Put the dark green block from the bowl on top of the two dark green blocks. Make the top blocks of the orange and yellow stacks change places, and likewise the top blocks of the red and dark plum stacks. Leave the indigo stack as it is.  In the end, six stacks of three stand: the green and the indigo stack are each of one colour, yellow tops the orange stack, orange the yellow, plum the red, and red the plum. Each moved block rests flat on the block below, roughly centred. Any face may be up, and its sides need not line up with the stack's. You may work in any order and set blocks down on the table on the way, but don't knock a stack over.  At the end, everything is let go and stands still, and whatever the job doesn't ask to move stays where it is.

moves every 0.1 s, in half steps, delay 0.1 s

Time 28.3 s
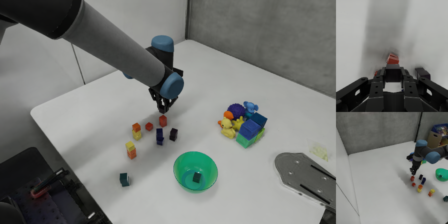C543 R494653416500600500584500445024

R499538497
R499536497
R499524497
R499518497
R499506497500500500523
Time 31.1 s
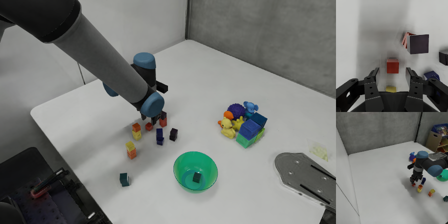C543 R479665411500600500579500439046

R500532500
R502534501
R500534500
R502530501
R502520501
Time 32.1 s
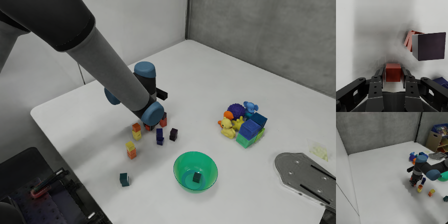C543 R479673410499600500579500439026

R524442491500496500476
R542428480500494500476
R568420468500490500476
R578424462501490498490
R588430457501490498490
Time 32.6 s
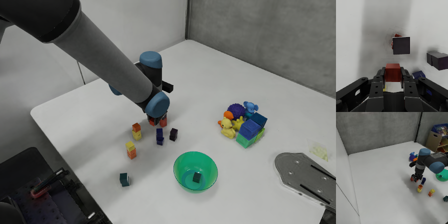C543 R486661406499600500582501442024

R590436456501490498490
R585452459500490500490
R580462461500490500490
R555484474500494500490
R534498486501496498490
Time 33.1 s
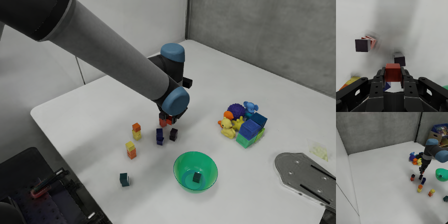C543 R503650397499600500586501449024

R514504496
R509500497
R505498497
R505498497
R505498497
R505498497
hold
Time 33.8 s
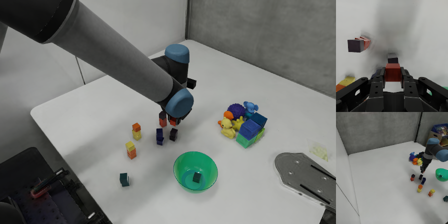C543 R506650396500600500587500450024

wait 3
R500512500
R499524497
R499538497
R497544497
R496544499
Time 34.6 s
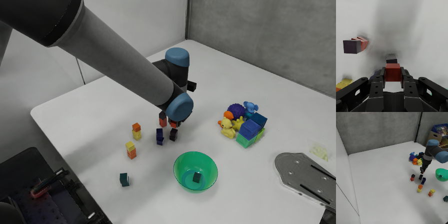C543 R507654396500600500587500450024

R496540499
R497528497
R495520496
R494510498499500502523
R494508498499500502523
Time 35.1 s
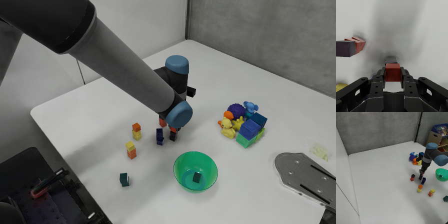C543 R507660396500600500587500450024

R496506499499500502523
R496506499500500500515
R496506499
R498504499
hold
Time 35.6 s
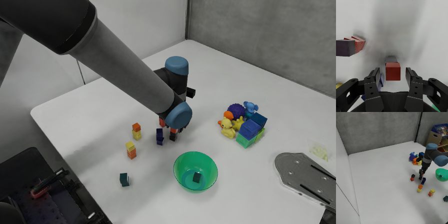C543 R506660396500600500587500450046

hold
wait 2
R499482502
R499464502
R509434480501496498500
R518416458499492496500
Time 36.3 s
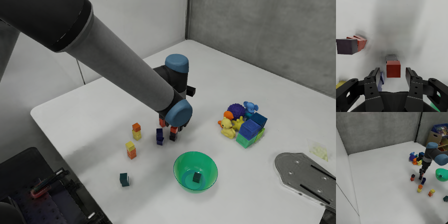C543 R506657395499600500587500450046

R531426418498490493496
R539452395497492491500
R545480376497492491500
R548492375496492488500
R548506375495492490500
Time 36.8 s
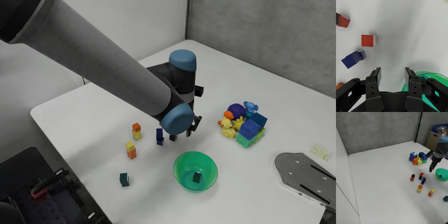C543 R514646375505600498590495456042

R545512376495492490500
R540522391497492491500
R534528404497492491500
R522526440497494495500
R511522466
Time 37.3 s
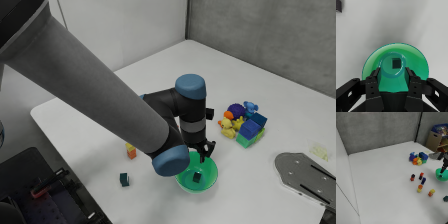C543 R523651350513599496592487463042

R503512491
R502504494
hold
hold
R501516496498498499500
R504534495
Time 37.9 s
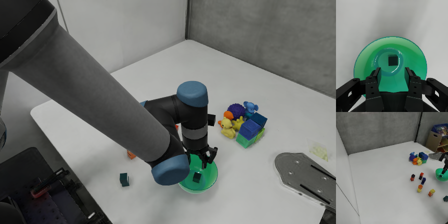C543 R524653348513599495592486464042

R506554496
R506562496
R508562494
R510560495
R509548497
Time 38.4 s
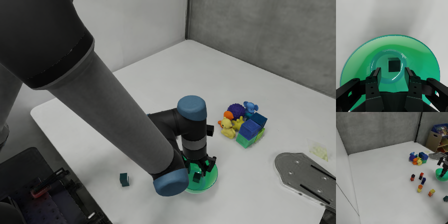C543 R525665347513599495592486464042

R509542499
R507524498
R507516498
R504504499501500498460
R504500499501500498460
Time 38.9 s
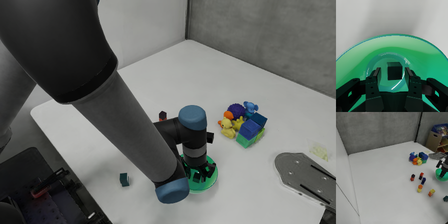C543 R526673346513599495592486464041

R503480499501500498460
R502464501500500500475
R496428501500500500476
R490402499500500500476
R459394497501500503476
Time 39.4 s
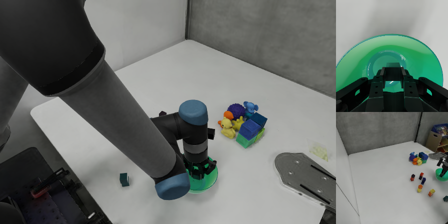C543 R526665346513599495592486464024

R430404496503500505490
R396430495504500506490
R386444496503500505490
R377466495502500507490
R377472495502500507490
